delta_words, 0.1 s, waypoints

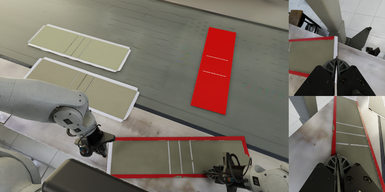R 228 758 92, -58 79 19, -1 -24 97, 0. L -155 734 152, 25 91 -34, -97 25 -5, 0. Camera 771, 0 87 49, 100 0 0

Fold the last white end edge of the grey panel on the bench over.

R right 0 tipaway 0 L left 9 down 1 near 4 tipaway 1 cw 2
